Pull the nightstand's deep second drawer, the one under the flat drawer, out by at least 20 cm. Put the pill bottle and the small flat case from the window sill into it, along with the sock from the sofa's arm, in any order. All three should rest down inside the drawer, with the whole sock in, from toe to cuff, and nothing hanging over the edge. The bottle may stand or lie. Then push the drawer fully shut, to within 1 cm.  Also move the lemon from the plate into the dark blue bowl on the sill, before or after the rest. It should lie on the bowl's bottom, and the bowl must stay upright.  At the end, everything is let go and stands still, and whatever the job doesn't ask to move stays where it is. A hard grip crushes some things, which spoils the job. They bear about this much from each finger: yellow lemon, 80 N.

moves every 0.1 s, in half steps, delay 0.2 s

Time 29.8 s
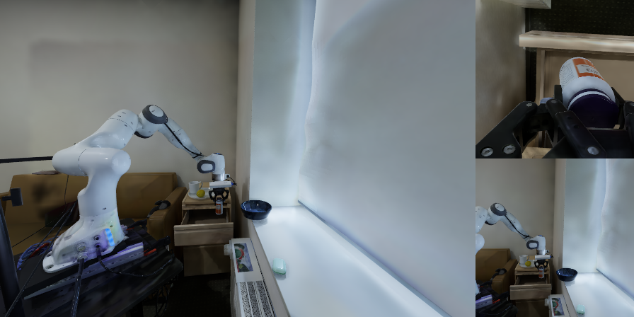C508 R469618503501600501401501486050e381484463

R490586525498506502490
R498588514498506500490
R505588509498506500490
R507584507
R507580507
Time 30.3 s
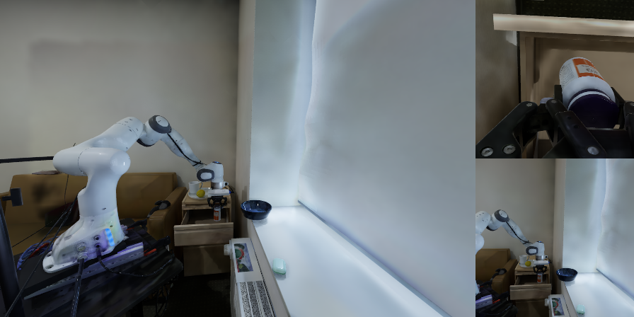C508 R466637508499600499401499487050e383498469

R507568507
R505558509
R505544509
R504534511
R505524509
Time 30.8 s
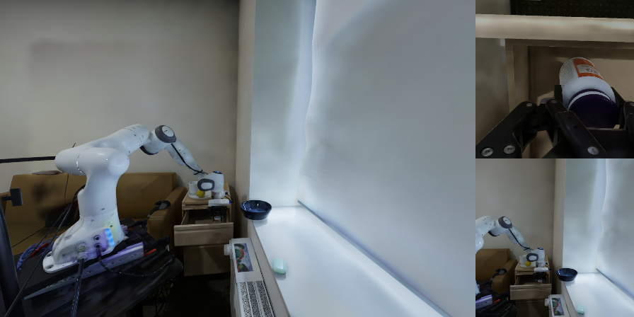C508 R466651508499600499401499489050e386508471

R505518509
R505506507
R503504507
R503502507
R503502507
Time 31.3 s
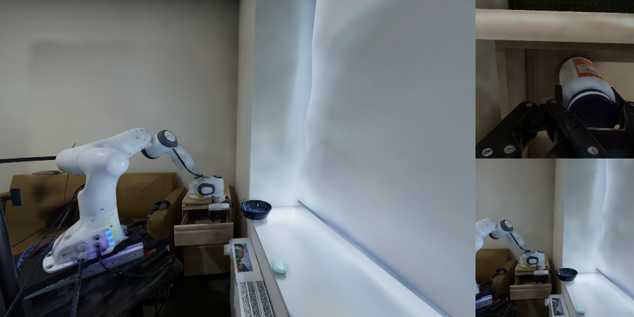C508 R466656508499600499401499489050e388513472

R503502507
R503502505
R501506504
R500508502
R500508502500500498518
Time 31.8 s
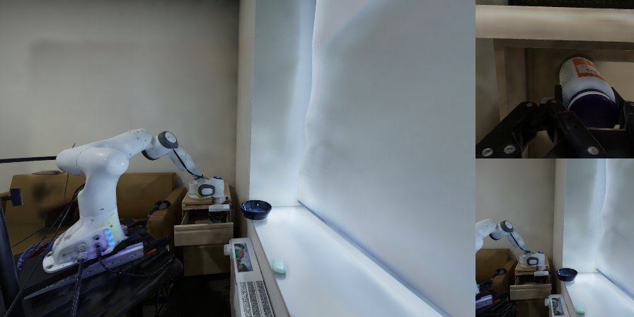C508 R466658509499600499401499489050e388514472

R500508502500500498518
R500508502500500498518
R500504502498500498511
R502496502
R501490504
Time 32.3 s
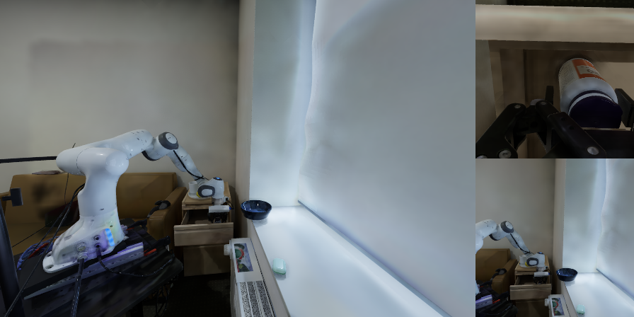C508 R466660508499600499401499489068e389515472

R500488502
R500490500
R498492498
R497492495
R497492495
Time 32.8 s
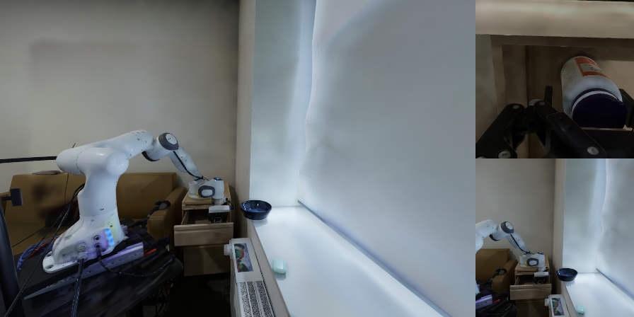C508 R467660509500600500401500488068e389516472

R497494495
R495494495
R495496493
R495496493
R495496493
R495496493
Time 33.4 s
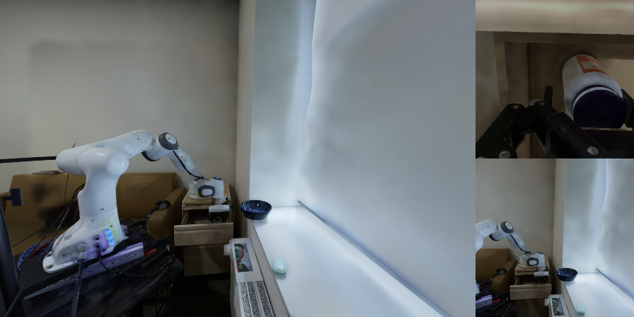C508 R467659509501600499401501489068e388516472

R496496497
R496498499
hold
hold
hold
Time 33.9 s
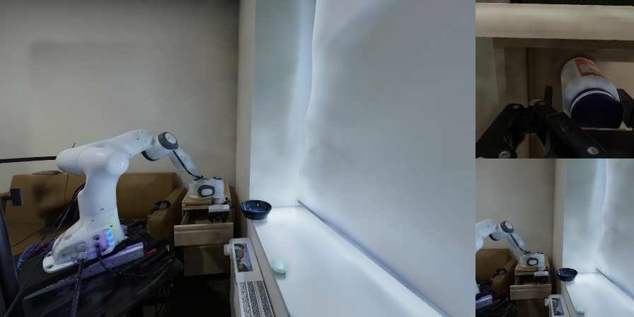C508 R467659509500600499401500489068e388514472

hold
R498468500
R498434500
R501390496
R499356494
R503344470502506502500
R506346448504510503500
R513364415503518505500
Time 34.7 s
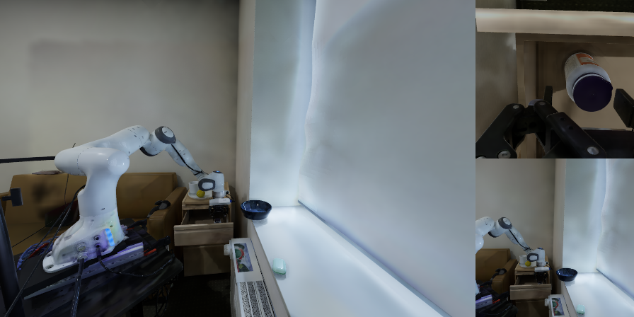C508 R469639508502600499401502490068e385502470

R521380394501520504500
R526392385501522504500
R531396383502522502500
R532398390504522503500
R531396394504522501500
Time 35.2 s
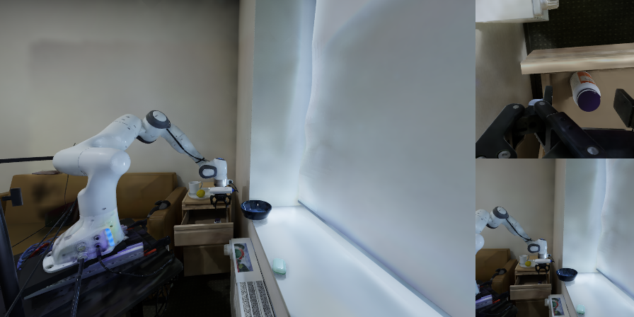C508 R475620490501600498400501502068e383486464

R532394398504522501500
R534392400504524501500
R536392402506524501500
R540392403506524501500
R540404413506520499500
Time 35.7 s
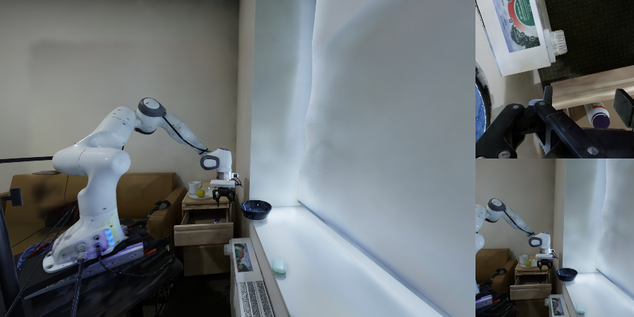C508 R483600465499600497402500519068e383473454

R539414423506518499500
R539428433505514497500
R542438440505512497500
R546448438503510496500
R552454437503508496500
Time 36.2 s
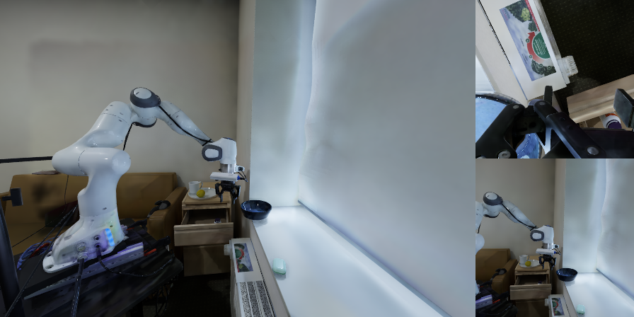C508 R489588447498600499405499530068e385466447

R559460432503506496500
R564464431505504497500
R570468432505502497500
R575470433505498497500
R581476434505496495500
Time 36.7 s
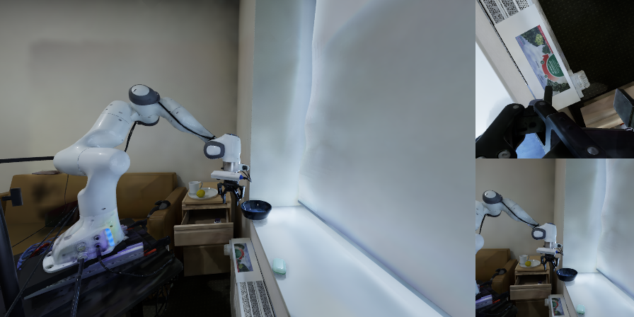C508 R494585431497600499407498538068e390465443

R583484434503494494500
R585494435501494494500
R587504435501492496500
R589510435499492496500
R592516434499492496500
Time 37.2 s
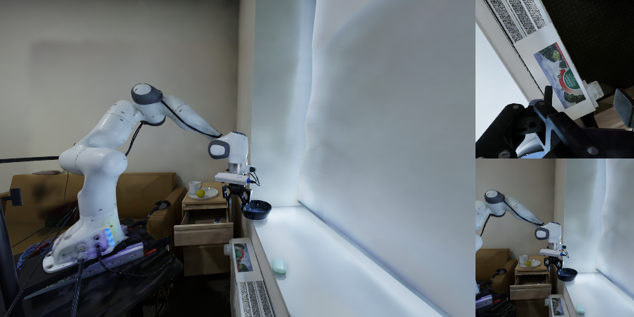C508 R501584417498600501408497539068e398466440

R594518434499492494500
R594520434501492494500
R594522432501492494500
R594522432501492496500
R596522432501492496500
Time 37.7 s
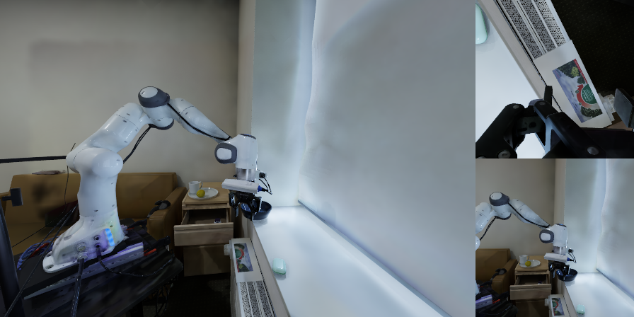C508 R511588401497600500408498540068e410472436

R596524432501492496500
R596526432501490494500
R594528432501490494500
R593532438501490496500
R590534443501492496500
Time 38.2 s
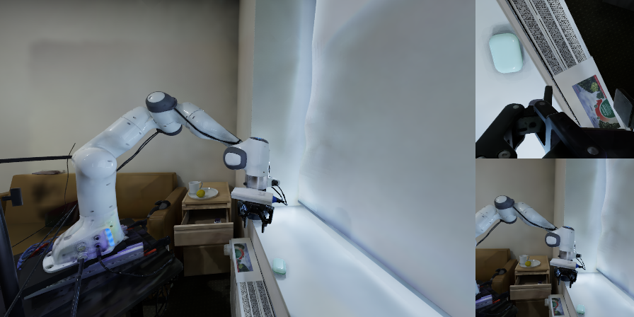C508 R519591387498600500408498540068e420478431

R588538457501492496500
R584542469501490496500
R577544484501490496500
R572544493501490496500
R565542500501490496500
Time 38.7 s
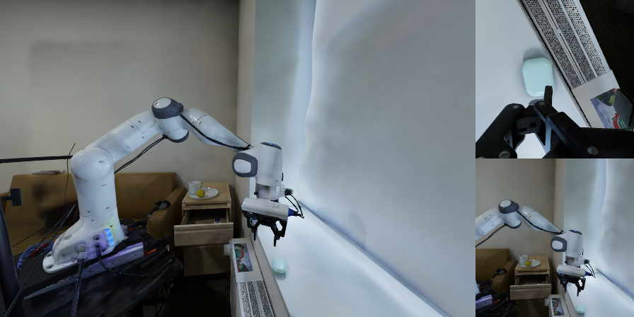C508 R528596377498600500408498540068e429486426

R560540503501490496500
R552530506503490496500
R549528508503492496500
R547526510503492496500
R545526509505492495500
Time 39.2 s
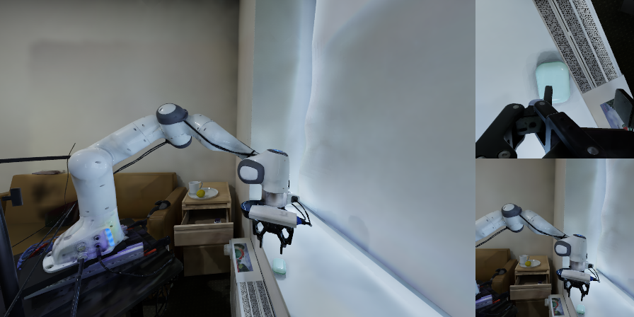C508 R532601376497600499408498539068e432491424

R545528511505494495500
R545530509505494495500
R545530509503494496500
R543524509503492496500
R541520511503492496500
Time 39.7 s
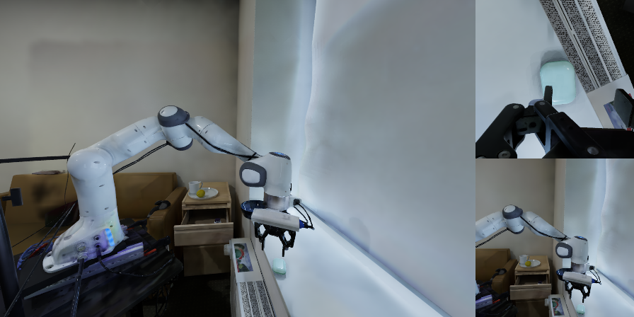C508 R534603376498600499408498539068e434493423

R537518512503494496500
R535516512503494496500
R533514511505494497500
R533514511505494497500
R531512509503494496500
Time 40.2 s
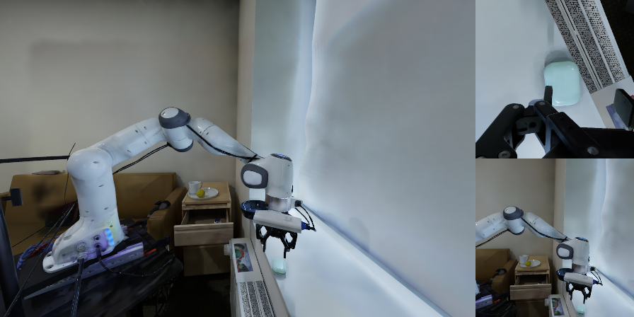C508 R535604376498600499408498538068e435496423

R525508506501494496500
R517502505
R509498506
R504494503
R500494500
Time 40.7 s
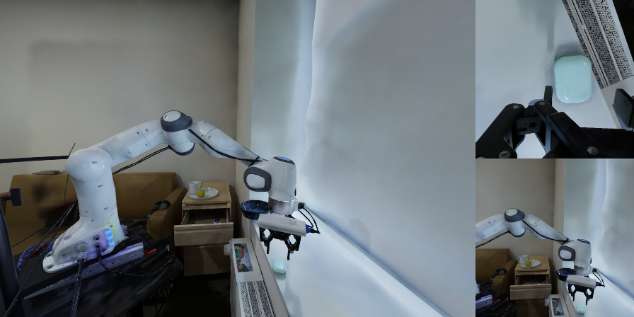C508 R539606377499600500407499536068e436498422

R496494499
R496496497
R496496499
R496496499
R496496499
R496496501
R496496501
R496496501
R495498503
R498510498502490500500
R502524490502478500500
R502534488502478500500
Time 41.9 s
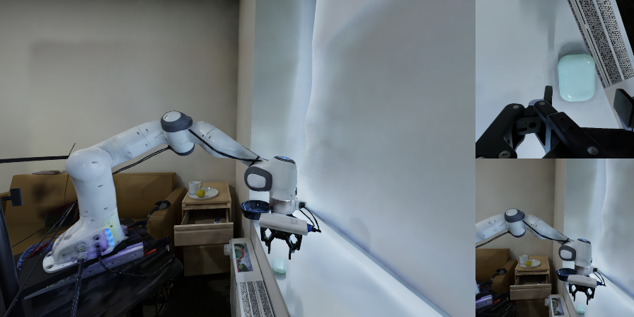C508 R539606377500600500406500535068e437499422

R504542488500482500500
R508544489500488500500
R511544492498492498500
R515538494496494497500
R517534493497496495500
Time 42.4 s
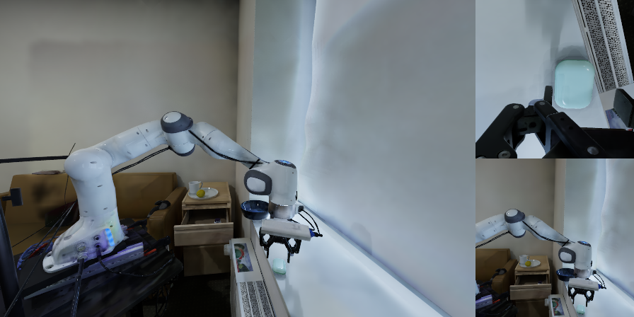C508 R537610376498600502403497525068e437499421

R521534493495498495500
R522534491495498495500
R522536491495498495500
R524538490497498495500
R524534490497498495500
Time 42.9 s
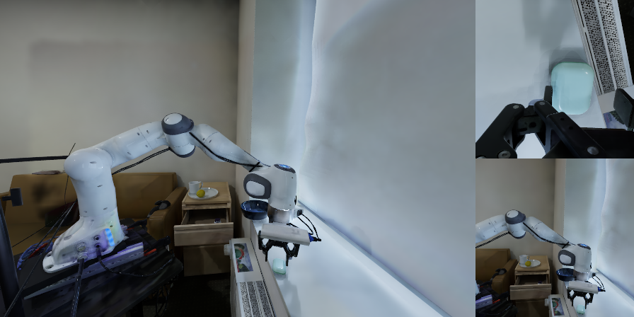C508 R537613376497600502403497524068e438501421

R524528490497500493500
R524522490495500493500
R524518492495500493500
R522518491495498495500
R521518493495498495460
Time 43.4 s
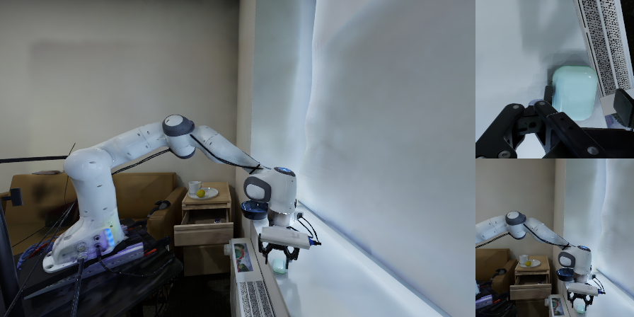C508 R537615376498600502403497524068e439503420

R517518493496498497460
R513514494498500498460
R507508495498500498460
R505502497500500500460
R500502498500500500460
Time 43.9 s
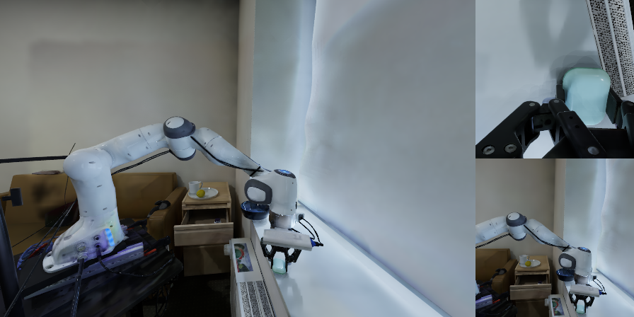C508 R540617375499600500403499523046e439504420

R500502500500500500460
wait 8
R496470501
R495436503
R478424525
R458414546500498500490
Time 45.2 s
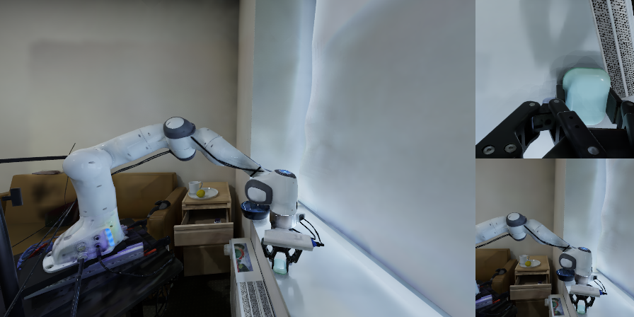C508 R540617375500600500403500523046e438503421

R434428571502496502490
R412444583501496504490
R402460584501494504490
R400468579501494504490
R399470573502494502490
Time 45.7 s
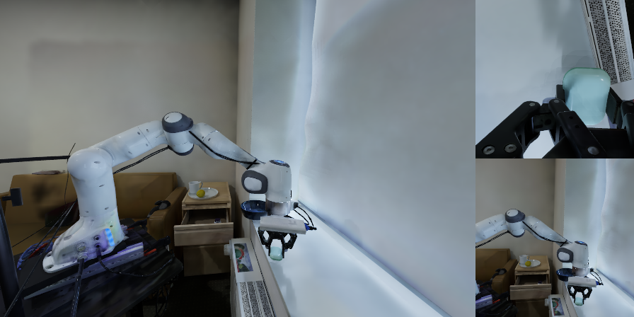C508 R536610385501600499402501521046e433497428

R402470571
R402468571504494501490
R403468574504494501490
R405470576504494501490
R405472576504494501490
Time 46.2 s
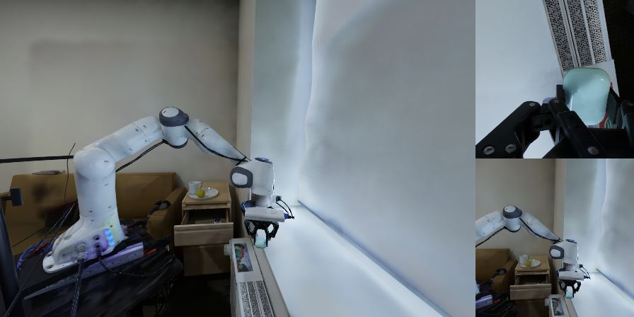C508 R522610401500600498401500516046e423490439

R407474576504496501490
R407476574506496499490
R409478575506498499490
R411480575506500499490
R411482577506500501490
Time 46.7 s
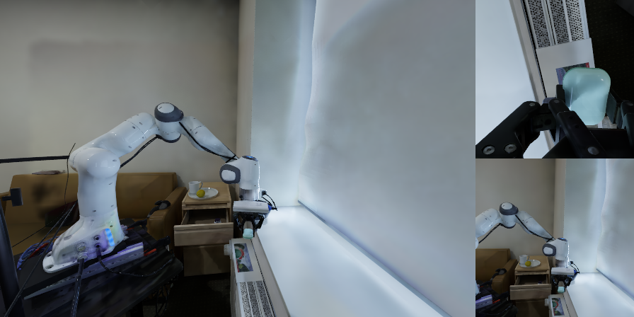C508 R510610415500600497401500510046e413484446

R413482577
R415484578506500501490
R417486578
R417488576506500501490
R417490578
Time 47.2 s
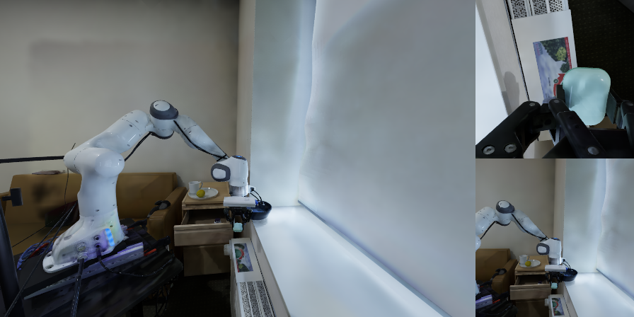C508 R499612430500600498400500506046e403480451

R419492578506500501490
R418494580
R419496578506500501490
R421496579
R421496577506500501490
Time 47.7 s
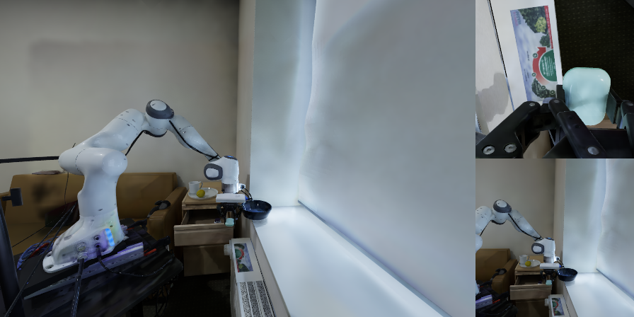C508 R488614445500600498400500502046e394479455

R421496577
R421496577506500501490
R421496577
R421496575506500501490
R423494575
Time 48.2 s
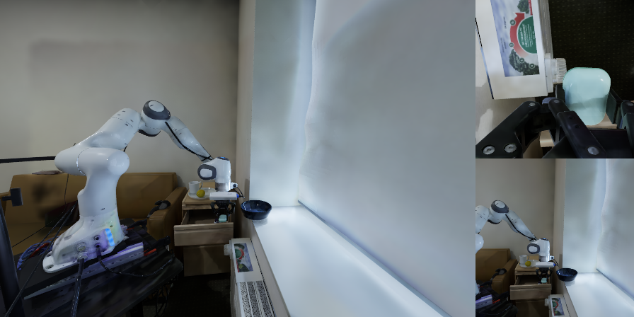C508 R479617458500600498400500499046e387479458

R424494573504500501490
R424494573
R424496573504500503490
R426496571
R430498572504500503490
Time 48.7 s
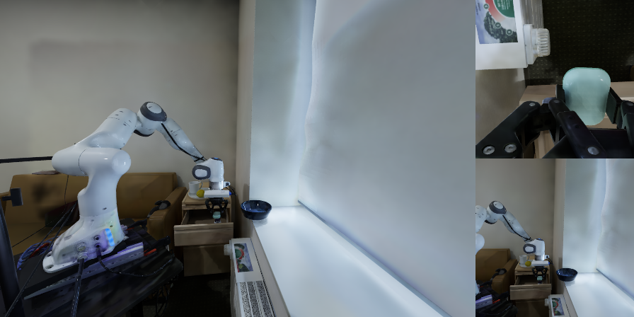C508 R466621475500600498400500495046e379479461

R433498574
R437498577504500501490
R439500577502500500490
R441502578502500498490
R443504576500500498490
